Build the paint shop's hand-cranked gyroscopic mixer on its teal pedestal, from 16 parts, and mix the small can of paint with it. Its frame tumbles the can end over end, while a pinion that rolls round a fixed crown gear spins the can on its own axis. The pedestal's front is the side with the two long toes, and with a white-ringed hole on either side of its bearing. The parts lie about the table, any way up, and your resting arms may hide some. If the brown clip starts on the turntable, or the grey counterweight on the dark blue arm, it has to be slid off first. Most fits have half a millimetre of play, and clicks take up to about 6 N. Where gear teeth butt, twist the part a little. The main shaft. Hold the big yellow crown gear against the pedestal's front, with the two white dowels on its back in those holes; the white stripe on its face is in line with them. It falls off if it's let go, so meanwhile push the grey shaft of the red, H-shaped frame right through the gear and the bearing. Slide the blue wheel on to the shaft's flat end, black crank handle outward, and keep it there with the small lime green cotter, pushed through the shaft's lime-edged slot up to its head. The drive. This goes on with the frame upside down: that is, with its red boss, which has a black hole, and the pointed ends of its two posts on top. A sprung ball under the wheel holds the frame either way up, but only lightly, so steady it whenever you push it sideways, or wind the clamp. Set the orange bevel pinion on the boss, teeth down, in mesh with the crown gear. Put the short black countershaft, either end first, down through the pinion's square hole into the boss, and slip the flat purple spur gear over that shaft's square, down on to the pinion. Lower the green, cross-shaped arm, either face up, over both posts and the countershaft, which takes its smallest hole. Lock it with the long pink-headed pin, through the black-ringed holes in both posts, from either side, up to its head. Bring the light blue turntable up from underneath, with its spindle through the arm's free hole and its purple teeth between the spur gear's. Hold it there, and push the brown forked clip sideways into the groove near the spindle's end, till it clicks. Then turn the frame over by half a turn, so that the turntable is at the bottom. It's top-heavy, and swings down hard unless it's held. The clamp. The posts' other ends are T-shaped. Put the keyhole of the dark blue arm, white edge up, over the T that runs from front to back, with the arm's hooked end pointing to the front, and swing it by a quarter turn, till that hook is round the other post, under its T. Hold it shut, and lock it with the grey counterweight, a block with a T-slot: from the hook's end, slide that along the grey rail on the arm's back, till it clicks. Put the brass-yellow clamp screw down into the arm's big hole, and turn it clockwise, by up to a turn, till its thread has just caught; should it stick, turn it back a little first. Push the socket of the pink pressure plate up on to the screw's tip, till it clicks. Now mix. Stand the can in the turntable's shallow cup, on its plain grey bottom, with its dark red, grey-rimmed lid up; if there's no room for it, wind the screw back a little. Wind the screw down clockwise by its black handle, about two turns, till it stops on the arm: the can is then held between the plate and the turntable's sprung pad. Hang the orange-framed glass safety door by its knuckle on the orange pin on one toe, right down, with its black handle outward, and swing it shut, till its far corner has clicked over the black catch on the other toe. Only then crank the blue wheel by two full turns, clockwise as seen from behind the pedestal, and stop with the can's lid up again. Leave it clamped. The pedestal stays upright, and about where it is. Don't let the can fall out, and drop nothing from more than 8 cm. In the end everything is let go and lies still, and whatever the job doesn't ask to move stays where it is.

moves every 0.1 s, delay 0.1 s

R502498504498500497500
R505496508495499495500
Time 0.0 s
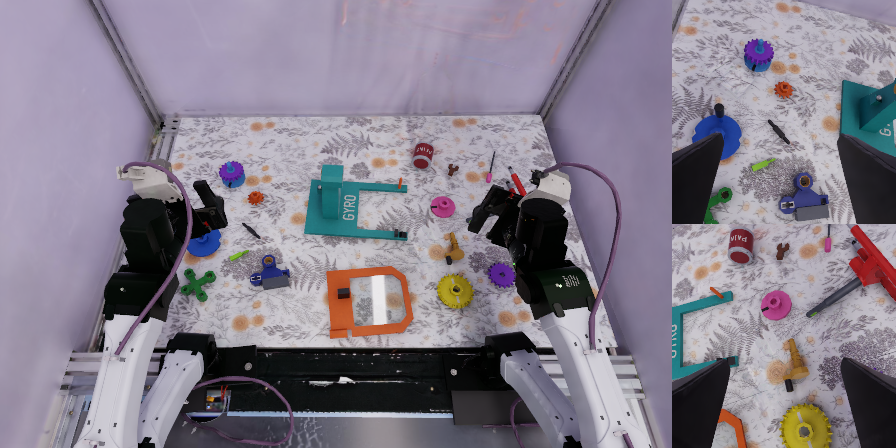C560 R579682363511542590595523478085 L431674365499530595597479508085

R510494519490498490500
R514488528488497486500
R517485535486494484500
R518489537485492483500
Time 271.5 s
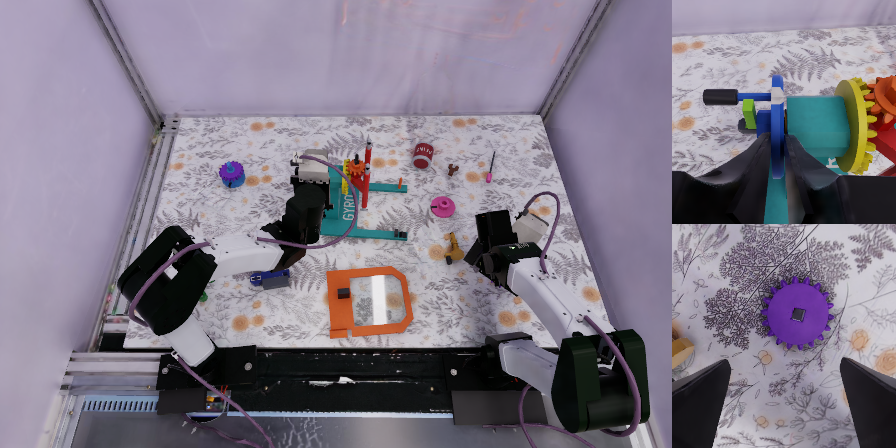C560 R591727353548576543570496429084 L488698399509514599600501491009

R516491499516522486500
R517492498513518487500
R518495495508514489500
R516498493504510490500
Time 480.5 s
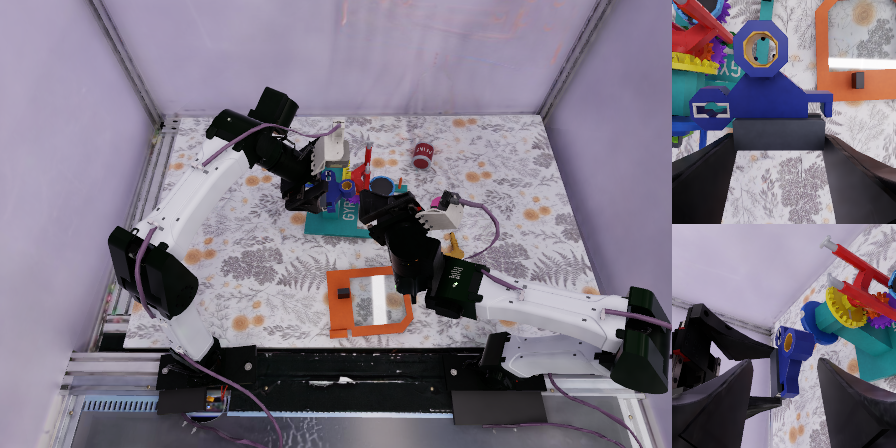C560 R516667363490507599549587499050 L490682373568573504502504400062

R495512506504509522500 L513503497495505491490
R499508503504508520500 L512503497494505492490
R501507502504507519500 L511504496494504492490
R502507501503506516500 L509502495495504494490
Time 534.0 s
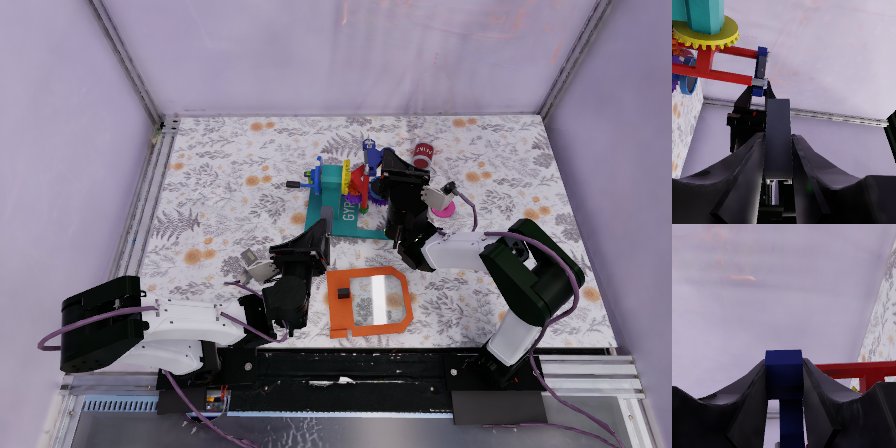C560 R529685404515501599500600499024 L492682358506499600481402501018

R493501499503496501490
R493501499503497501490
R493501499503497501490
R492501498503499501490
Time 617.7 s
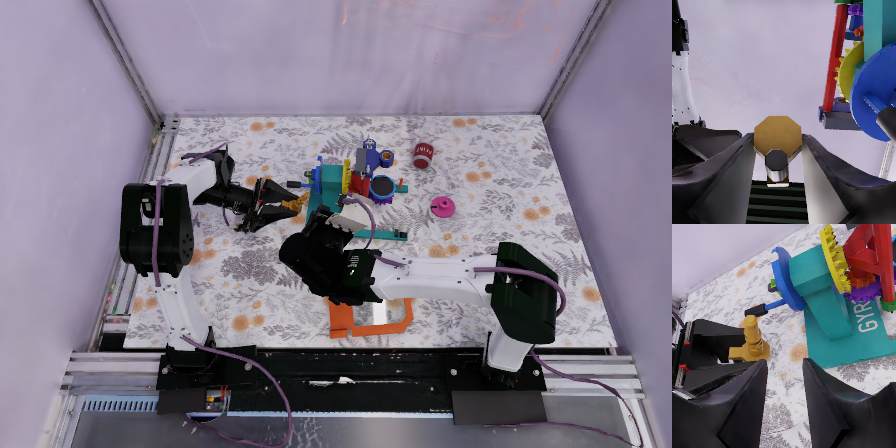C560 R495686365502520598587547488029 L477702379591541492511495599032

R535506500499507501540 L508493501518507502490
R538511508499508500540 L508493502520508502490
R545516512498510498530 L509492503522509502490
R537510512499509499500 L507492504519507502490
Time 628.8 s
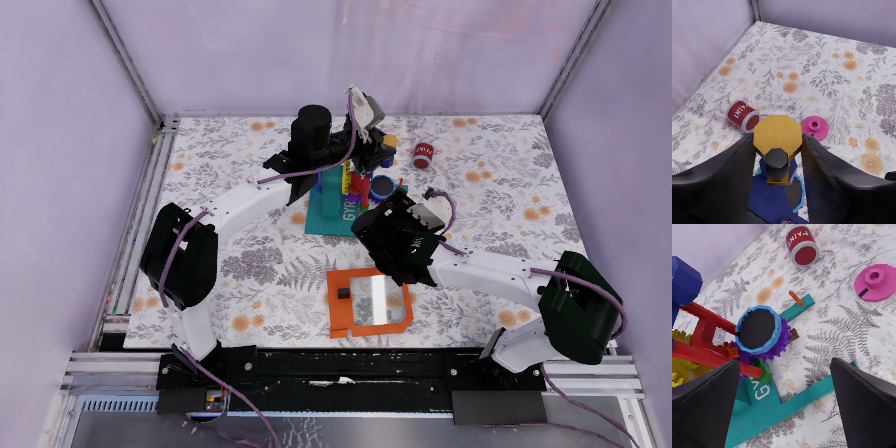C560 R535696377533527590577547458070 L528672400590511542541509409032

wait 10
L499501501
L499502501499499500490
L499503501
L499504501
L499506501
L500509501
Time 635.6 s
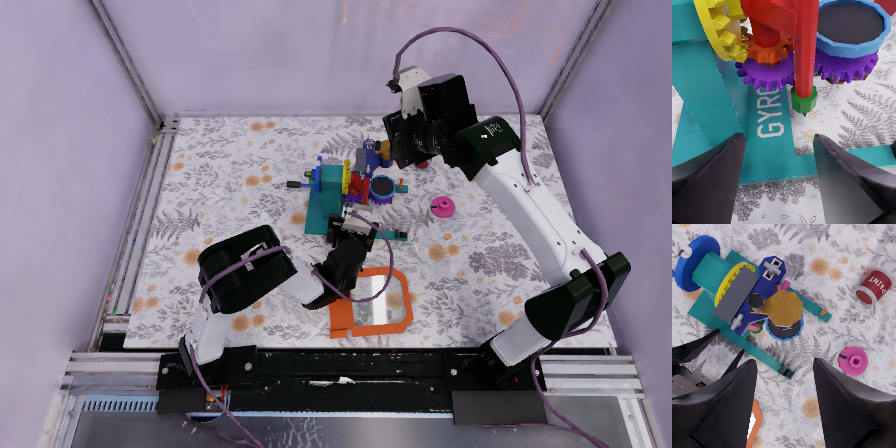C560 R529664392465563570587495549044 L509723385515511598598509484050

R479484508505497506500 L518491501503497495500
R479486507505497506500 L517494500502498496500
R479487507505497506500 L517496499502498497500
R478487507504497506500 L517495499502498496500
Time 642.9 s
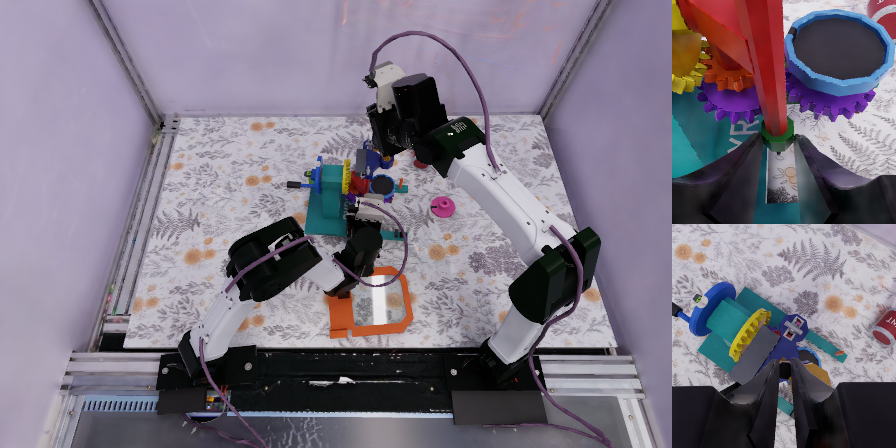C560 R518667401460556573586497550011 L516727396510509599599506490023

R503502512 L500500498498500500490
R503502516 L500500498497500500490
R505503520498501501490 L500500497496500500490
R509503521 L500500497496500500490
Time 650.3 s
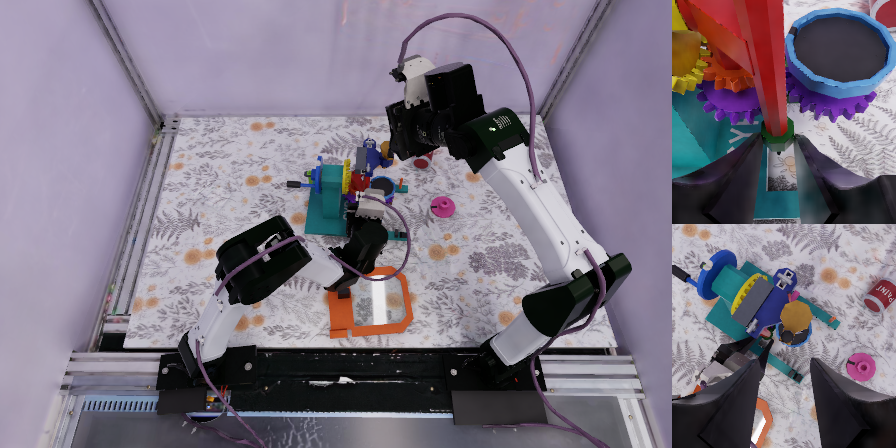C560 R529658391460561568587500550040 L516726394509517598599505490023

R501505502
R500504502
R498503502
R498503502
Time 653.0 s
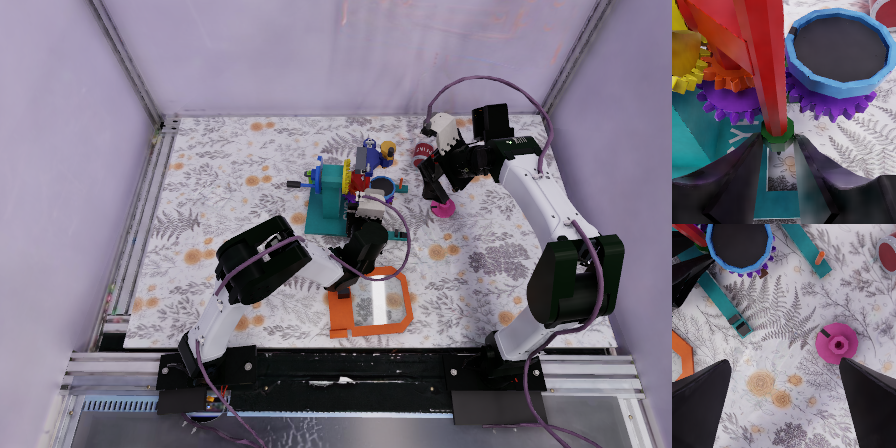C560 R553697394447573544563499578083 L516726394509517598599505489023

R511531507501487506500
R510531508503487507500
R509527510505487509500
R513531513506486510500
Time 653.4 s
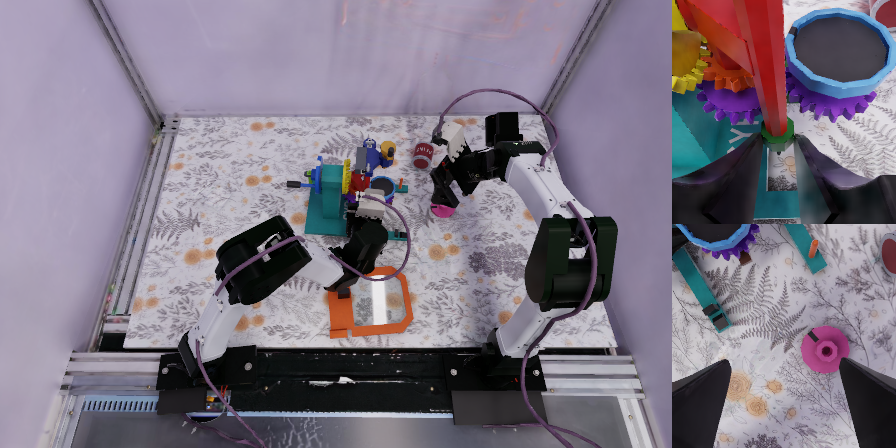C560 R558707398440570539555501583083 L516726394509517598599505489023

R512529510504489509500
R511528506505489510500
R507522504507489510500
R508520503507490511500
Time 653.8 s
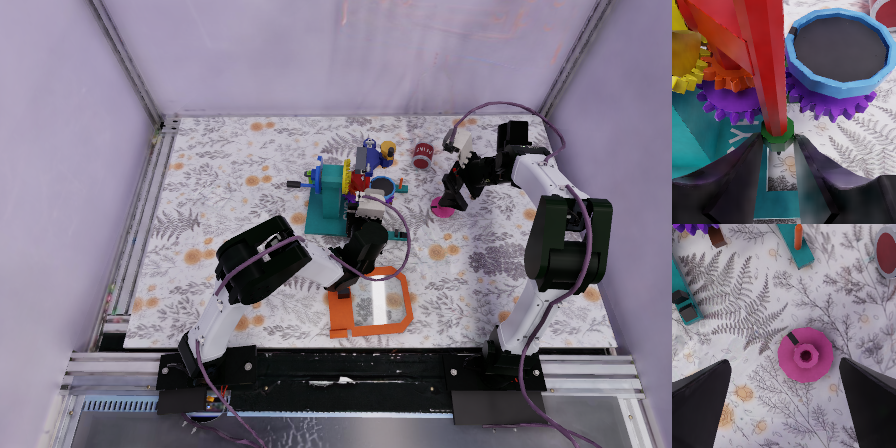C560 R564716402433564537548501587083 L516726394509517598599505489023

R508520502506492510500
R505518499504493509500
R502513498504494509500
R500510497503494508500
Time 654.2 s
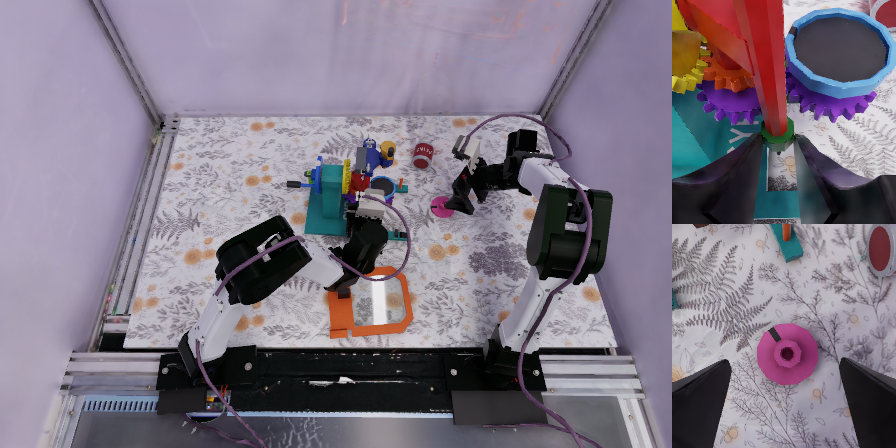C560 R569722404428559537544498590083 L516726394509517598599505490023

R500508496502495508500
R500508495502496507500
R500507495502497507500
R500506495502497507500
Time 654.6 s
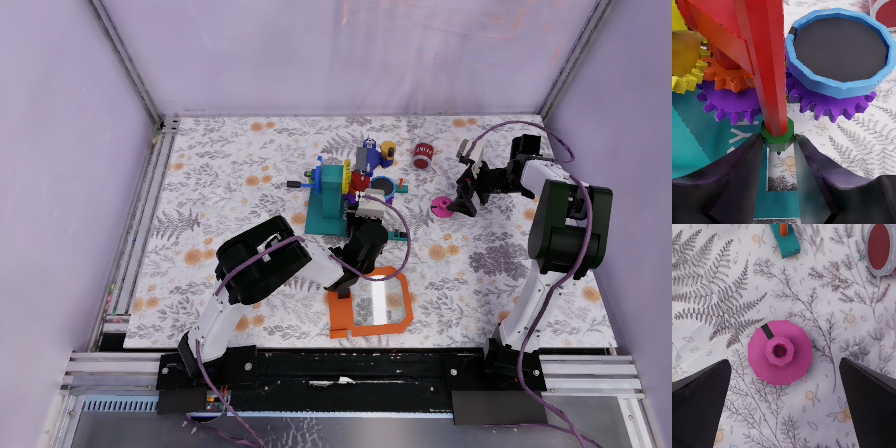C560 R571724405425555537542496591083 L516726394509517598599505490023

R499507494500497507500
R497506492499498507500
R495504492498498506500
R494501492498498505500
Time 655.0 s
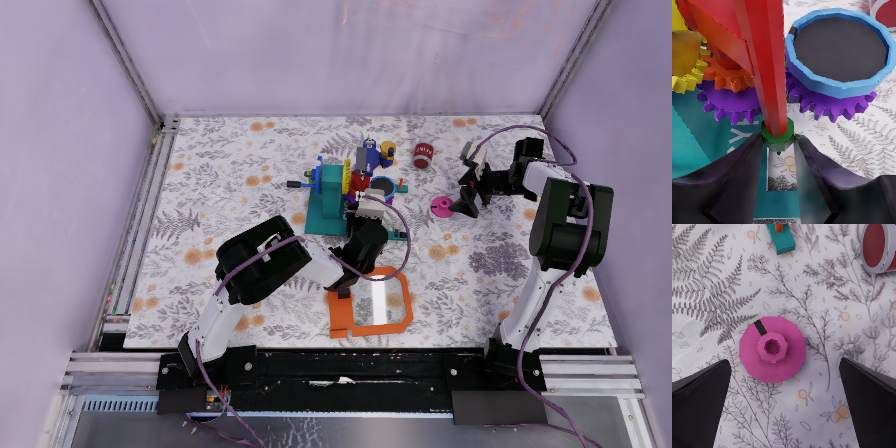C560 R572726406424553537541495591083 L516726394509517598599505490023

R495501492498498505500
R495501492498499505500
R495502492497499505500
R497502492497500504500
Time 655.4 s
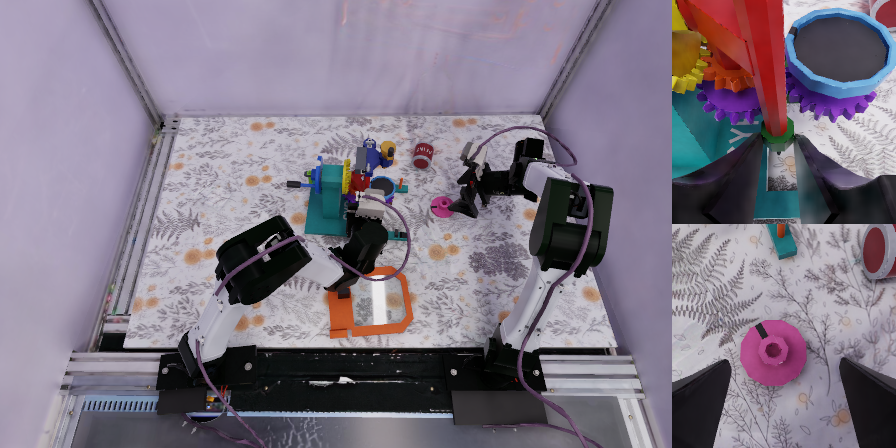C560 R571726405422551537540495592083 L516726394509517598599505490023

R498501495498500502500
R499501496
R500501498
hold
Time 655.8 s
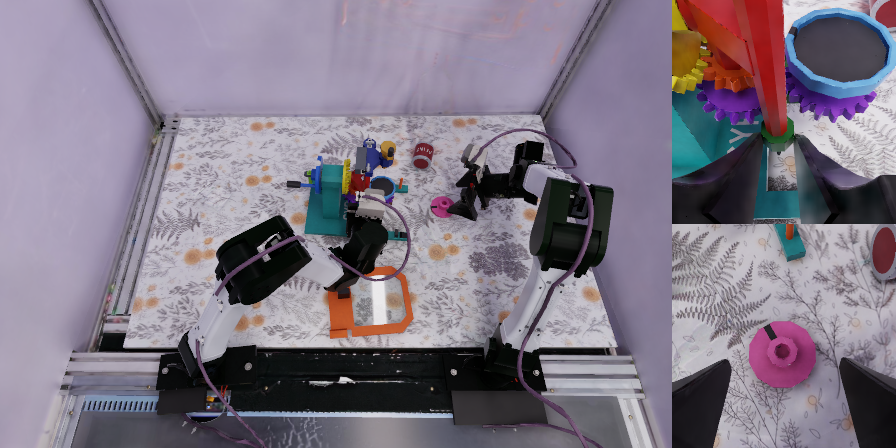C560 R570726404421550536540497592083 L516726394509517598599505490023

hold
hold
hold
hold
hold
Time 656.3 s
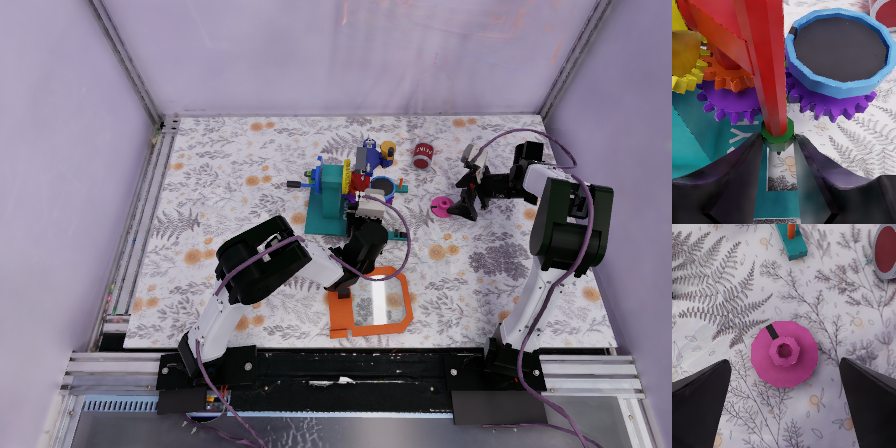C560 R570726404421550536540498592083 L516726394509517598599505490023

R496506501
R492513502499500499500
R490519504
R491521508
R489520509
R490517509502500497500
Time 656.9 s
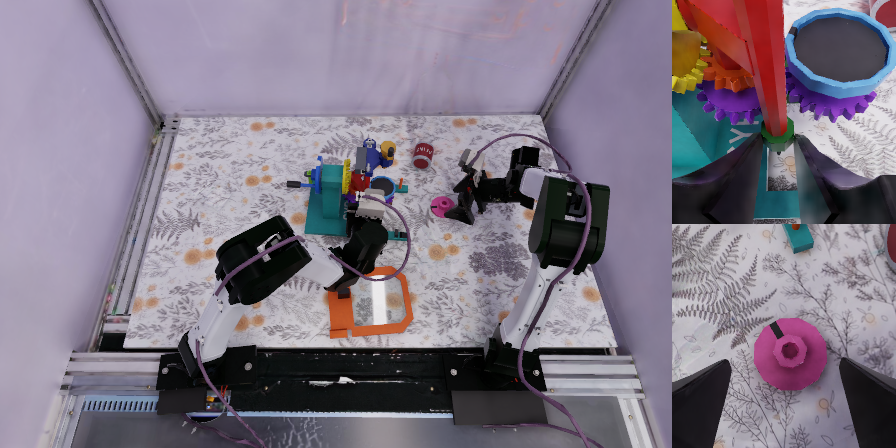C560 R569731403420550535540501591083 L516726394509517598599505490023

R492513509502500497500
R495511510503501496500
R496512509502501496500
R496512508502501496500
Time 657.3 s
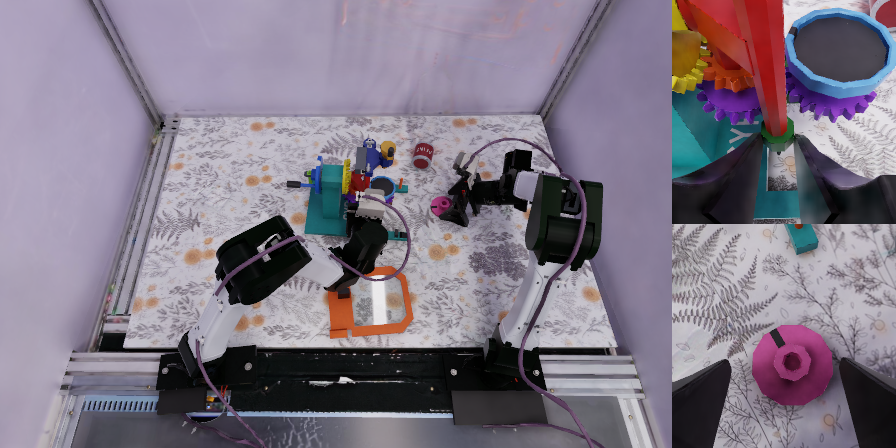C560 R567734404420549535540500592083 L516726394509517598599505490023

R496512508502500496500
R496512507501500496500
R497509507501500497500
R497507506502501497500
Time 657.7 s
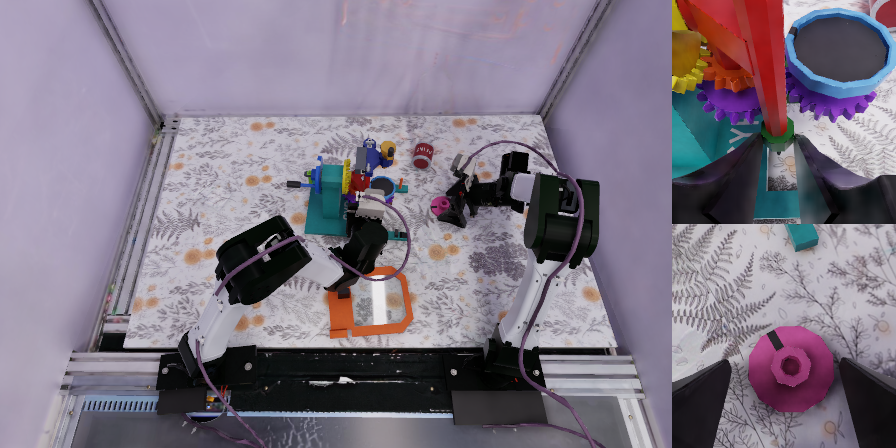C560 R566737404420550534540501592083 L516726394509517598599505490023

R498504506502501497500
R498503506502501496500
R498502506502500496500
R498502506502500496500
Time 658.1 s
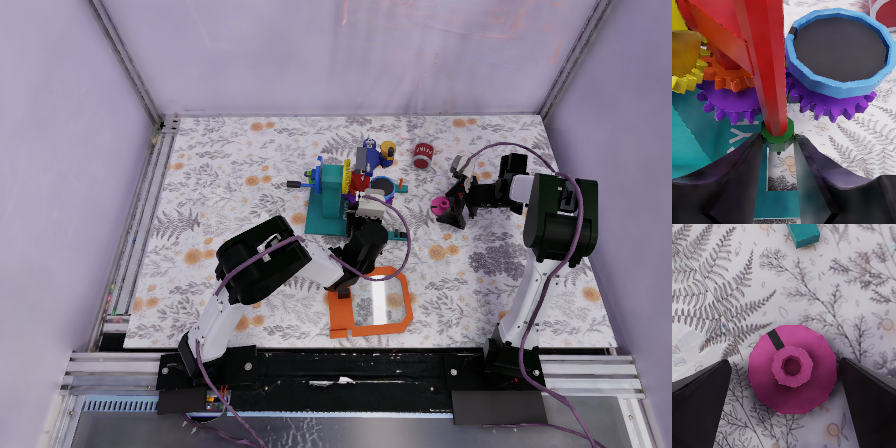C560 R566737404421550535541501591083 L516726394509517598599505490023

R498501506502500497500
R500500505
R502500504
R502500502
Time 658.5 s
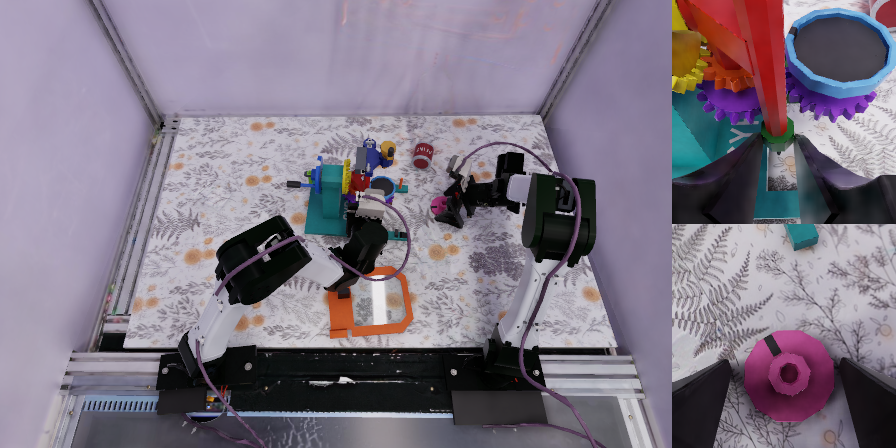C560 R565738405422551535540498591083 L516726394509517598599505490023

hold
hold
hold
R500499501500500500460
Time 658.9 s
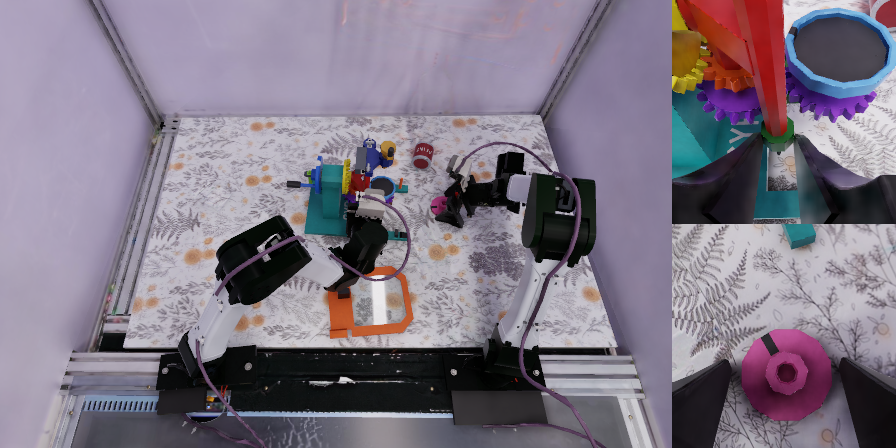C560 R565738406422552536540498591083 L516726394509517598599505490023

R500499501500500500460
R500499501500500500460
R500499501500500500460
R500499501500500500460
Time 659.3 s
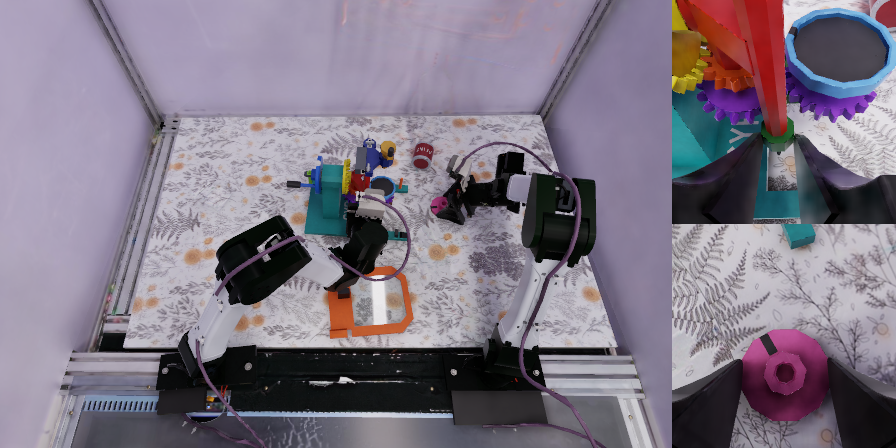C560 R565738406422552536540498591064 L516726394509517598599505490023

R500499501500500500460
R500492500
R500485499
R500474499
R500464498
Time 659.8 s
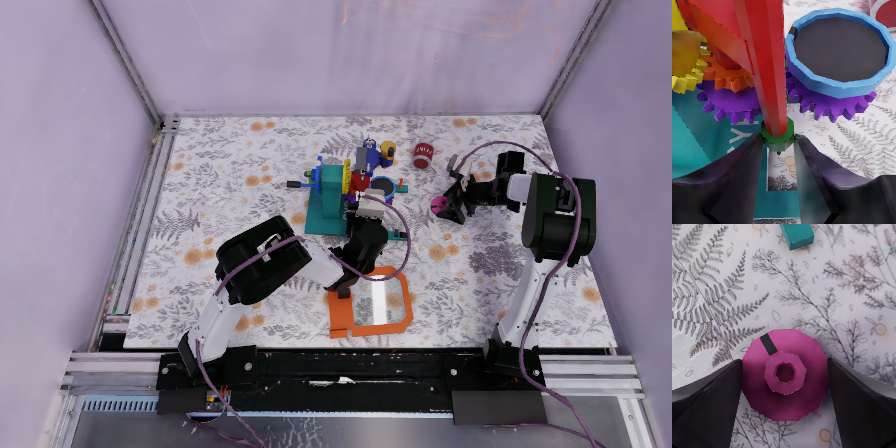C560 R565738406422552535540499591064 L516726394509517598599505490023

R500459499
R500457499
R500466498
R500478496
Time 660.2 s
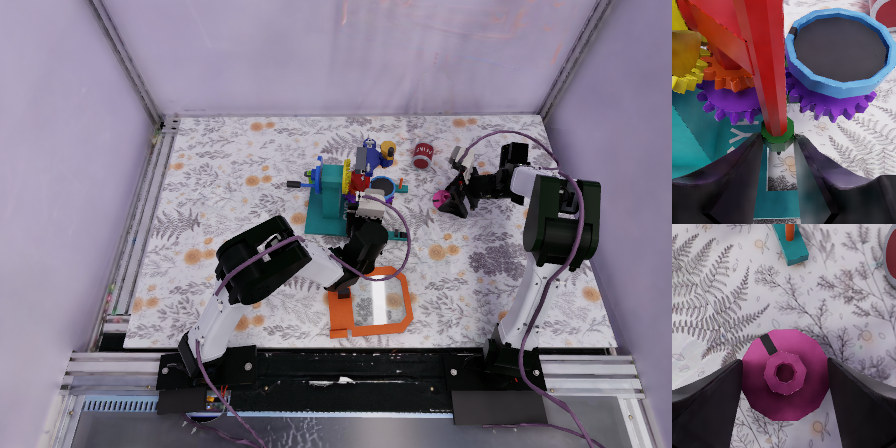C560 R566729407422552535541498591064 L516726394509517598599505490023

R499485496
R500487497
R500487498
R500486499
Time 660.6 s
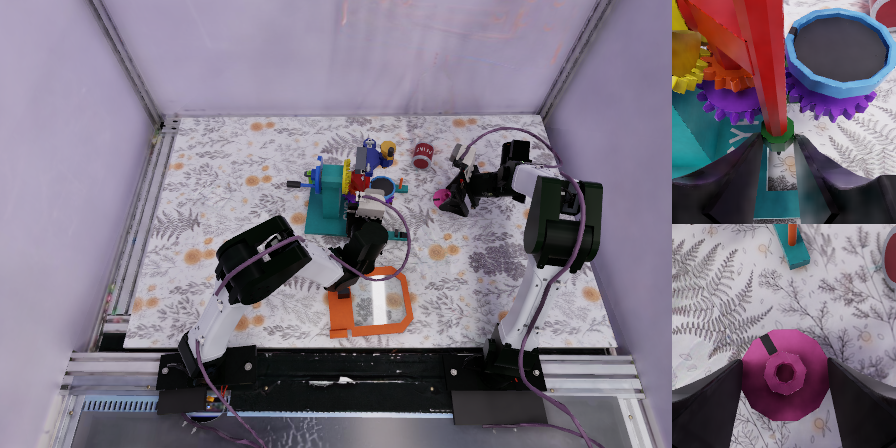C560 R565729406422552534541500591064 L516726394509517598599505490023

R500487500
R500489500
R500494500
hold
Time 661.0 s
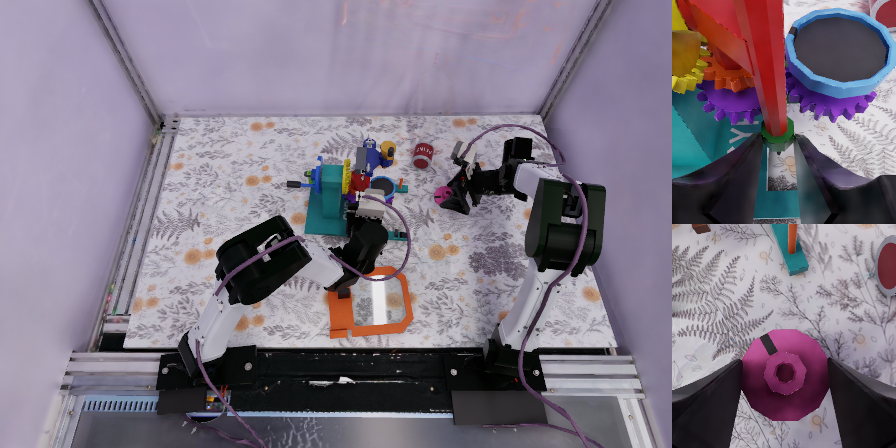C560 R566725406422552536541497591064 L516726394509517598599505490023

R500502499
R500502499
R500502500
R500502500
R500502500
R500502500
R500502500
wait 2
R491494500500497500490
R483486500500494501490
R466471499501489501490
R451459498502485502490
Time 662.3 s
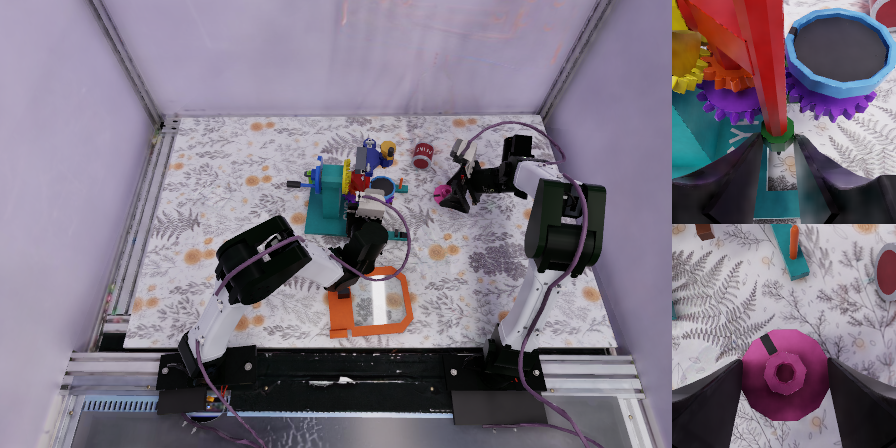C560 R563722406421552534538498592064 L516726394509517598599505490023

R441453491502482503490
R439449484502481503490
R443450479501482504490
R447450476501483504490
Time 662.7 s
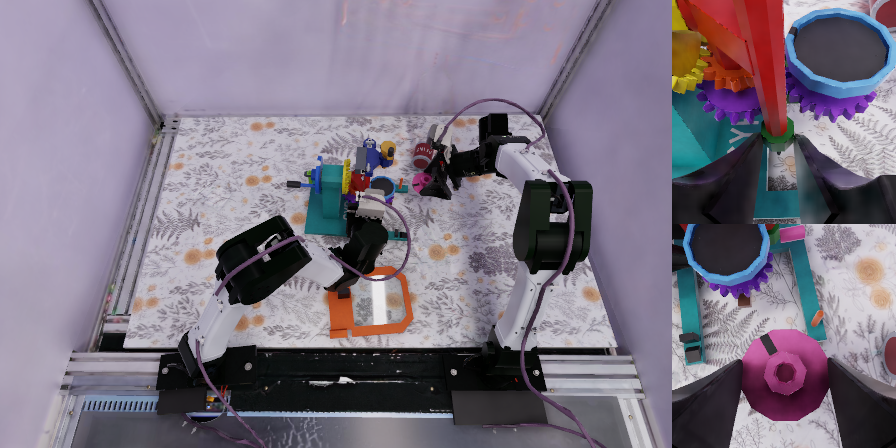C560 R545710406417551520522497598064 L516726394509517598599505490023

R456461480501488504490
R462473485501492503490
R468484490500495503490
R472488495500498502490
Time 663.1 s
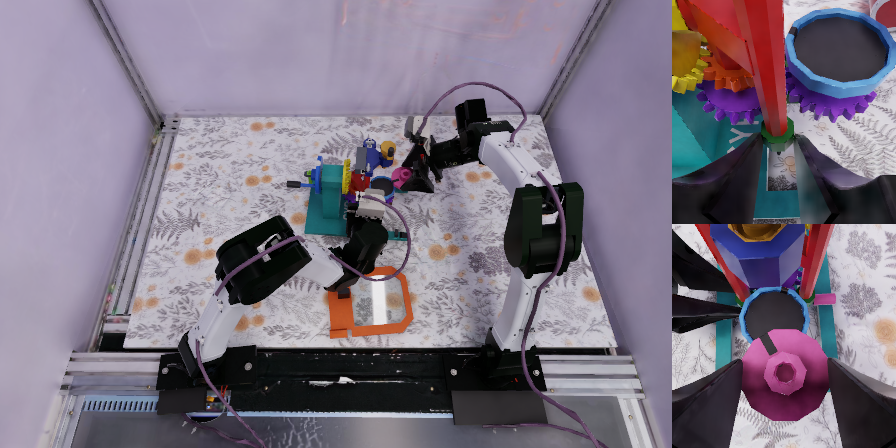C560 R534703402414550512512496599064 L516726394509517598599505490023

R478489500
R481488504503500502490
R484489505504500501490
R486490506504500501490
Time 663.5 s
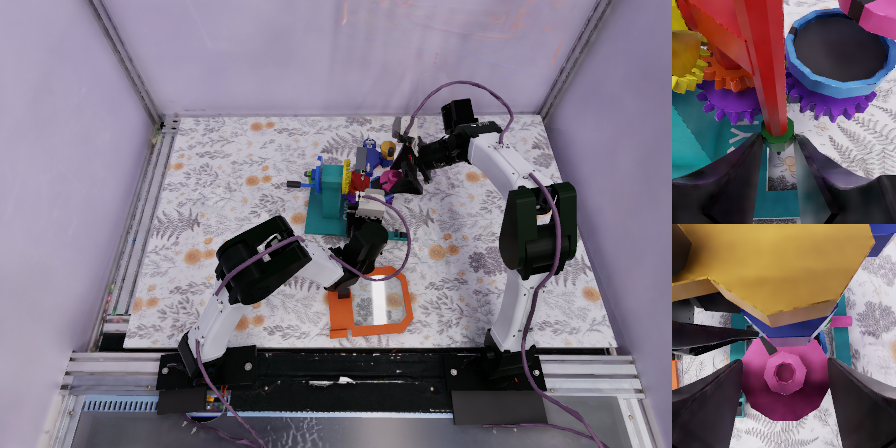C560 R528702400413549509511500599064 L516726394509517598599505490023

R486490506505500501490
R487491507505501500490
R488491507505501500490
R488492507505501500490
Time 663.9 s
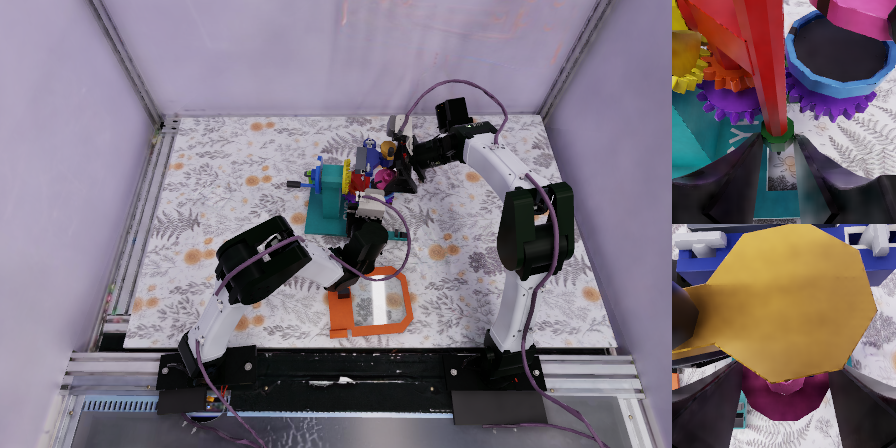C560 R524701400413548509510500599064 L516726394509517598599505490023

R490492506505501500490
R493492506505500500490
R496493506505500500490
R497493506505500500490
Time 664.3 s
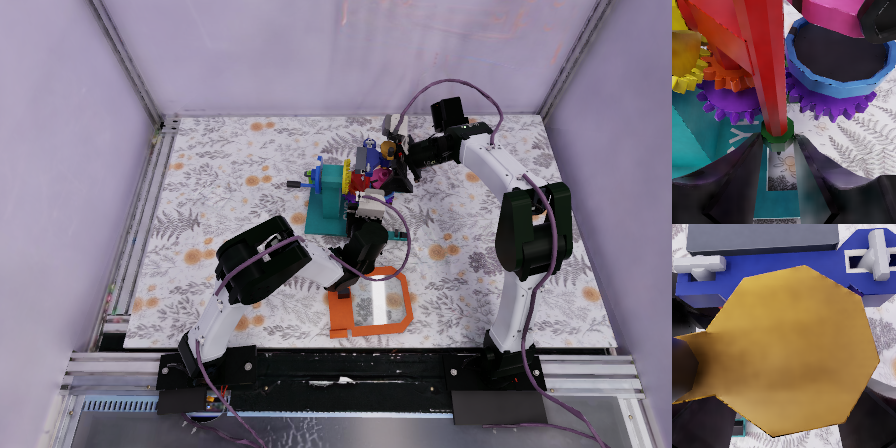C560 R523701400413548509511500599064 L516726394509517598599505490023

R497493506504500500490
R497494506504500500490
R497494505504500500490
R498497503503500500490
R499499501
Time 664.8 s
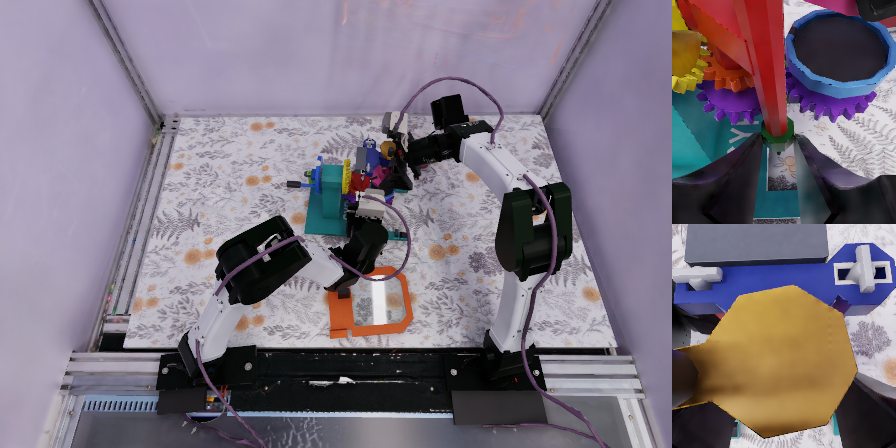C560 R522699402413548511511497599064 L516726394509517598599505490023

hold
hold
hold
hold
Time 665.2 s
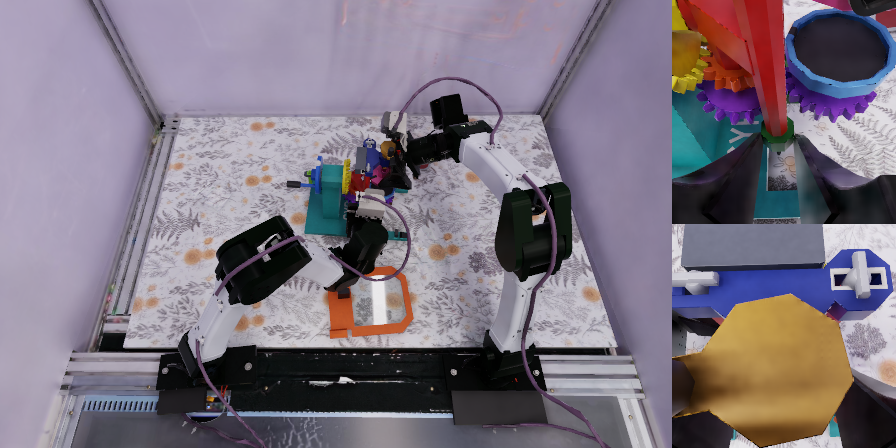C560 R522699402413548512511495599064 L516726394509517598599505490023

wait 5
R500500498
R500500497
R500500497
R500500497
R500500497
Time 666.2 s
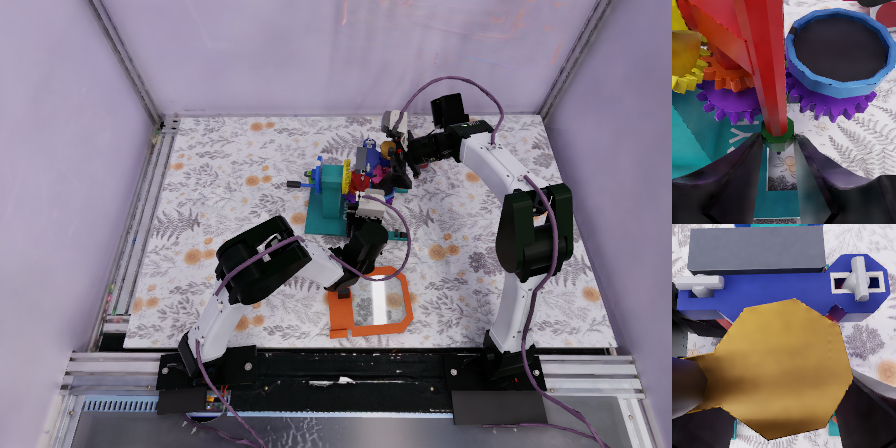C560 R522698402413547512511495599064 L516726394509517598599505490023

R500500497
R500499497
R499498497
R499498497
